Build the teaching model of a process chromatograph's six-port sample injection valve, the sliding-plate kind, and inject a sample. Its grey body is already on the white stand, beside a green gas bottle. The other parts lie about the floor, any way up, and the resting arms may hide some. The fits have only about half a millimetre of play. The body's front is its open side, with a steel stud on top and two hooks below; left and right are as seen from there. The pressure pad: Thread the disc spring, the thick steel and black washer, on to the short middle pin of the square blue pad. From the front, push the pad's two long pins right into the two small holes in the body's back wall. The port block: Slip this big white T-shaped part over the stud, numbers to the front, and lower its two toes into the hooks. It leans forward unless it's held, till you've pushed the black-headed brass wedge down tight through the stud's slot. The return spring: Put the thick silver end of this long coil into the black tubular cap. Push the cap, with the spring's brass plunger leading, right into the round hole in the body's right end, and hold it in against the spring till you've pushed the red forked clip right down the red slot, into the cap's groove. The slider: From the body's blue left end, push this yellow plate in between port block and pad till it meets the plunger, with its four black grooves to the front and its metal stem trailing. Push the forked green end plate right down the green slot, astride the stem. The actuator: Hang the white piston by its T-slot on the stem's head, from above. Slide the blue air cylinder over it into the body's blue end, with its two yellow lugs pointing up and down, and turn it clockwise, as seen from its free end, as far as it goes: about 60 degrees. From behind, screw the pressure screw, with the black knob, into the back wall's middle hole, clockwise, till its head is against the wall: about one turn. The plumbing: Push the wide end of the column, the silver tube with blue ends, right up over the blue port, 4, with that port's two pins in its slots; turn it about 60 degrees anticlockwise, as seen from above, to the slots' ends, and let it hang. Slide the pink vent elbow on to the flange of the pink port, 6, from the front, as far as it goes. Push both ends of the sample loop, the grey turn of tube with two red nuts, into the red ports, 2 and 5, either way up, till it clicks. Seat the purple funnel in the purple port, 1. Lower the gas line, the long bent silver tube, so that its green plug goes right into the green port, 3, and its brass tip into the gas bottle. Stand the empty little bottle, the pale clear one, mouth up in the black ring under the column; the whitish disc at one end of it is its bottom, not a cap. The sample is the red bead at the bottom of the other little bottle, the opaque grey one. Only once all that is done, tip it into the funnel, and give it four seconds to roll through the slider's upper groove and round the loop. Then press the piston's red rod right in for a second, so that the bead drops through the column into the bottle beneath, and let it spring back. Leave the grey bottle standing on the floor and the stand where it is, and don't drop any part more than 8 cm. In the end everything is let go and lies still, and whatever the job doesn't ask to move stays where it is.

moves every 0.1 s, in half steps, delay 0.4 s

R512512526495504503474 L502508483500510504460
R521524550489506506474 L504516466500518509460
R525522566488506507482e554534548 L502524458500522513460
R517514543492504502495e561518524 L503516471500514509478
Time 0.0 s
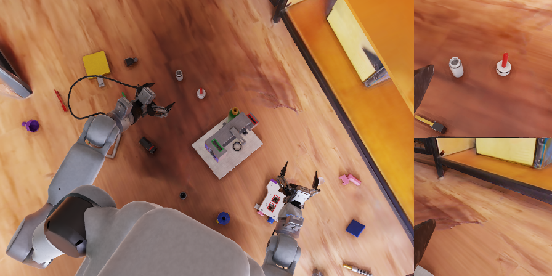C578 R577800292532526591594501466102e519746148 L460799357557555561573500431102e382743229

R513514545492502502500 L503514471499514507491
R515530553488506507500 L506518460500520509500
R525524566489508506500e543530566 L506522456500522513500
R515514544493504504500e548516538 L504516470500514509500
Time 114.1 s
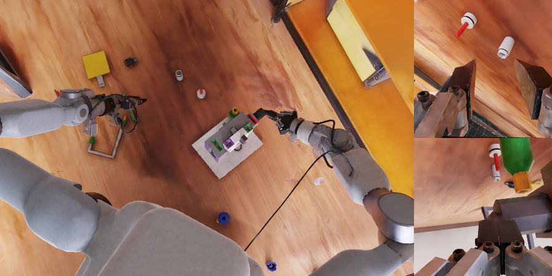C578 R544804340432550553434490425000e600699239 L437807354556574537418544538033e358675291

R485500492 L441526496504482511500
R485500492 L430534488503480514500
R485500492 L457524484499488507500
R485500492 L459522488499488507500
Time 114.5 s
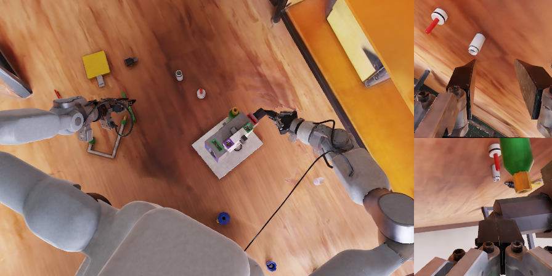C578 R544804340432550553434490425000e600699239 L425812355547575546412538529033e357676288

R485500492 L442526490502484512500
R485500492 L430534484501482515500
R485500492 L456524485500488509500
R485500492 L456524485500488509500e507508512
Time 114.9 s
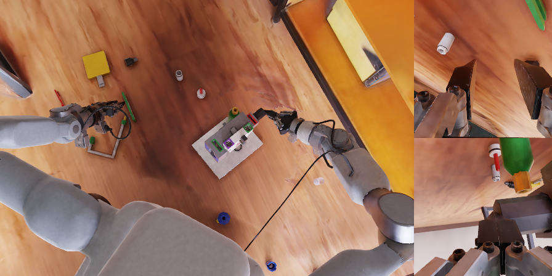C578 R544804340432550553434490425000e600699239 L414816354536577553407531519033e357676289

R485500492 L439528488502482512500e510512515
R485500492 L428534485501480515500
R485500492 L458522489500490509500
R485500492 L456520490502490508500
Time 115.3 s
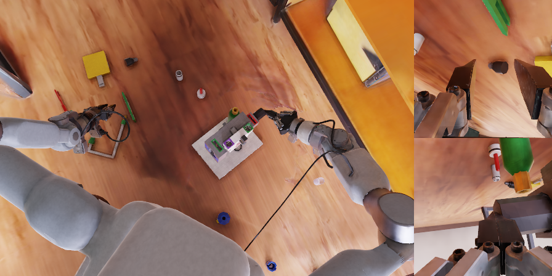C578 R544804340432550553434490425000e600699239 L404821352525578557403524509033e360676294

R485500492 L438526491504484511500
R485500492 L430534484502482512500
R485500492 L454522486500490509500e506518506
R485500492 L455520493502490508500e503520501
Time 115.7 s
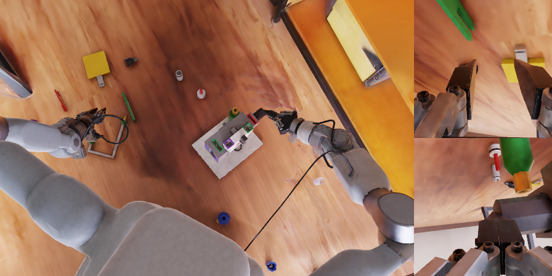C578 R544804340432550553434490425000e600699239 L393825350512578561401516498033e363678297

R485500492 L437524498505482509500
R485500492 L430532493504482511500
R485500492 L453520494502488508500
R485500492 L452518499503486505500
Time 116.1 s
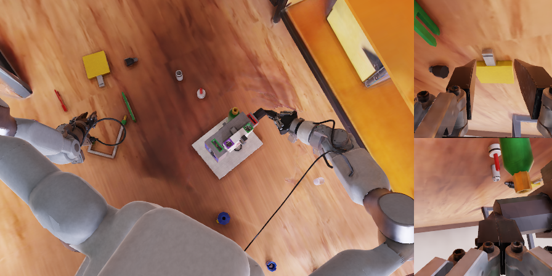C578 R544804340432550553434490425000e600699239 L382830348500578563401510488033e366683301

R485500492 L437524505506482506500
R485500492 L430528502507482508500
R485500492 L449520498506488506500
R485500492 L458516502505488504500
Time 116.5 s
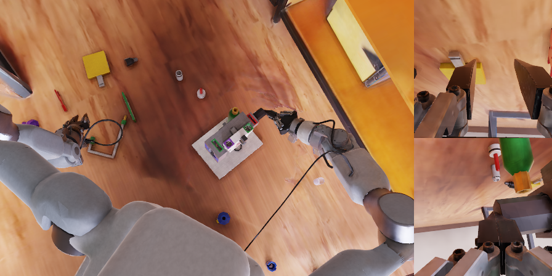C578 R544804340432550553434490425000e600699239 L372835347489576564403505478033e364689298

R485500492 L460516506504488503500
R485500492 L464514506504490503500
R485500492 L471512505504492503500
R485500492 L476510502504494503500
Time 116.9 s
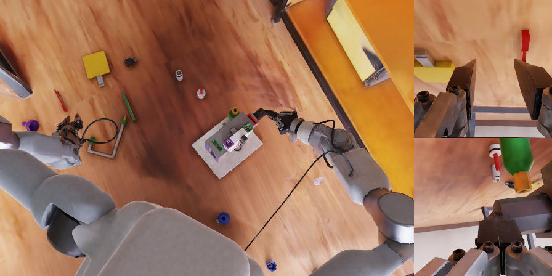C578 R544804340432550553434490425000e600699239 L361839348480573566405502468033e362695293

R485500492 L478508501501494502500
R485500492 L478506501
R485500492 L481506503501496502500
R485500492 L483508502503496501500
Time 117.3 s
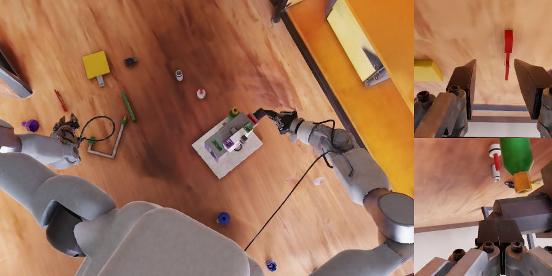C578 R544804340432550553434490425000e600699239 L356842349475571566407502462033e362699290

R485500492 L485508501503494501500
R485500492 L487504500
R485500492 L495502498
R485500492 L497500499
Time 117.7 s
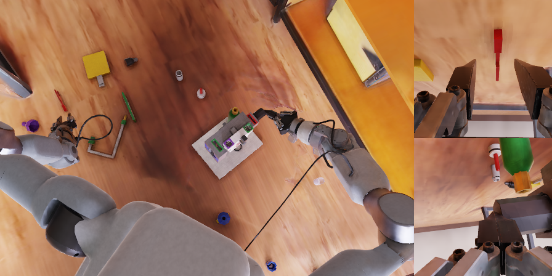C578 R544804340432550553434490425000e600699239 L352843349473570566408502460033e362701289

R485500492 L496500497
R485500492
R485500492
R485500492
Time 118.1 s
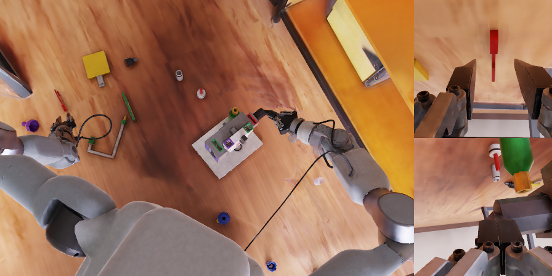C578 R544804340432550553434490425000e600699239 L351844350471570566409502458033e362702289

R485500492
R485500492
R485500492
R485500492
R485500492
R485500492
R485500492
R485500492 L493522520498498501500
R485500492 L485538535
R485500492 L489528538501496502500
R485500492 L484520534
R485500492 L488522529
R485500492 L489520526e506530485
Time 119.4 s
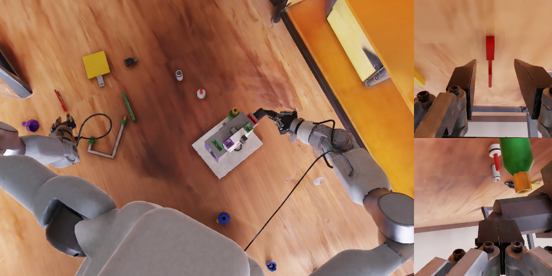C578 R544804340432550553434490425000e600699239 L350847351470571564410501457033e363704289

R485500492 L491510521e502522483
R485500492 L488510511
R485500492 L490510510
R485500492 L495512512
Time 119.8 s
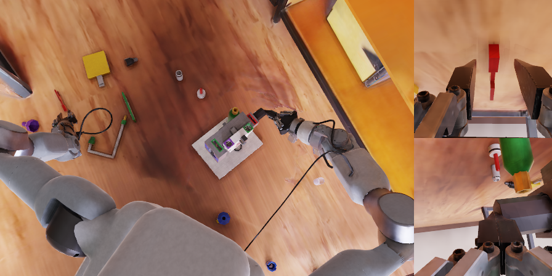C578 R544804340432550553434490425000e600699239 L348853356469570564410500456033e366711289

R485500492 L494510515
R485500492 L498504513
R485500492 L497504511
R485500492 L498508513
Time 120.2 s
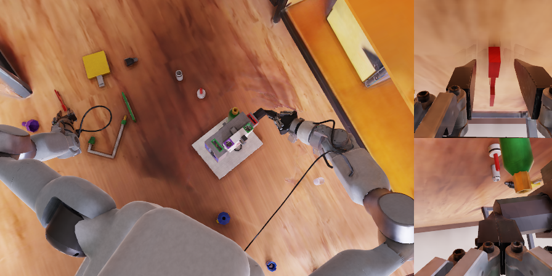C578 R544804340432550553434490425000e600699239 L346855359468570564410500456033e367714287

R485500492 L499506510e502514487
R485500492 L499500507500500500467e499508489
R485500492 L496500500500498500467
R485500492 L498500501500498500479
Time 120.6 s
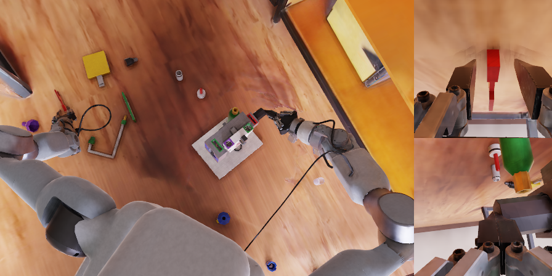C578 R544804340432550553434490425000e600699239 L345857360468570564410500456033e368716287

R485500492 L500500500500500500492
R485500492 L500500500500500500491
R485500492 L500500500500500500491
R485500492
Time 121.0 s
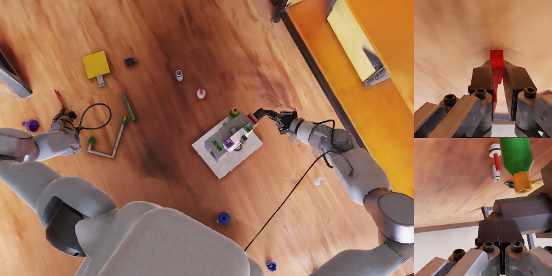C578 R544804340432550553434490425000e600699239 L345857361468570564410501455010e368717286

R485500492
R485500492
R485500492
R485500492
R485500492
R485500492
R485500492
R485500492
R485500492
R485500492
R485500492
R485500492
R485500492 L500490500
R485500492 L500478500
R485500492 L514446501496500500491
R485500492 L531422499490502499491
R485500492 L562442501484504495491
R485500492 L582476496477504492491
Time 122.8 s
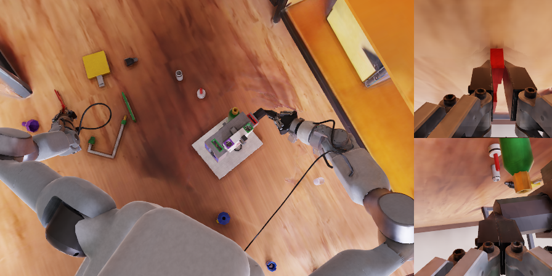C578 R544804340432550553434490425000e600699239 L345856361468570564411501455010e367715286

R485500492 L592490498476504490491
R485500492 L550488504486502496491
R485500492 L551484506489502497491
R485500492 L563482498481502494491
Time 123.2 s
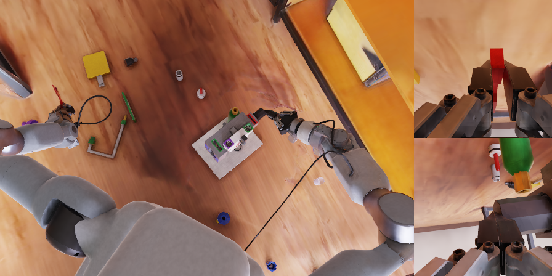C578 R544804340432550553434490425000e600699239 L351844361469576557410497456010e362702289

R485500492 L579476507479502491491
R485500492 L549482510488500495491e497496499
R485500492 L549480505488500495491e499498498
R485500492 L558480493481500494491
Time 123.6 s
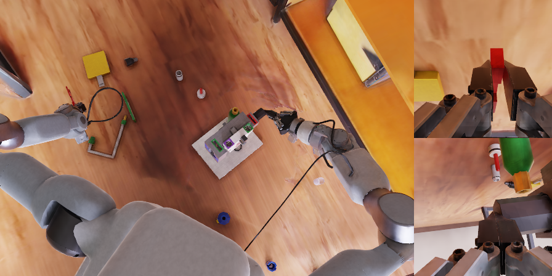C578 R544804340432550553434490425000e600699239 L363843359472584546410494457010e362698291

R485500492 L575472505481500490491
R485500492 L547478511490500494491
R485500492 L543476508490500494491
R485500492 L555474497482500492491
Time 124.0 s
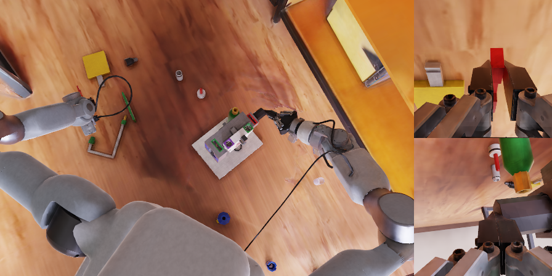C578 R544804340432550553434490425000e600699239 L374839359475590535409491459010e362696292

R485500492 L573464508483500489491
R485500492 L546476509492500493491
R485500492 L549478505491502491491
R485500492 L557472496483500489491
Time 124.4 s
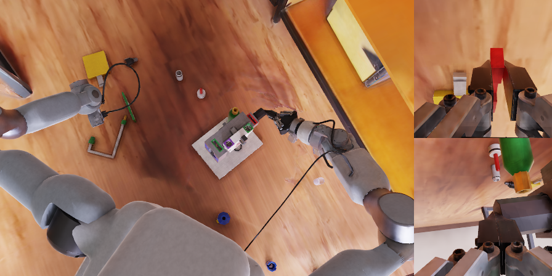C578 R544804340432550553434490425000e600699239 L385835358480595524409491459010e363696293

R485500492 L570464507483498486491
R485500492 L541476509491500491491
R485500492 L540478506491500491491
R485500492 L553472496485498490491
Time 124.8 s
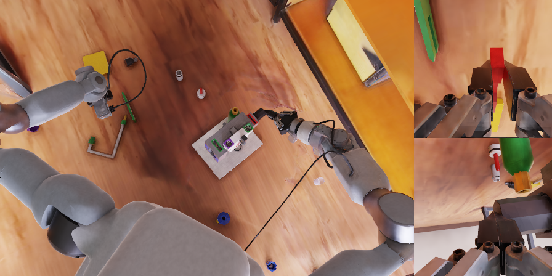C578 R544804340432550553434490425000e600699239 L396830358486598513409492460010e364696295

R485500492 L569464506483498486491
R485500492 L541476508491500491491
R485500492 L539478508493498490491
R485500492 L552472495484498488491
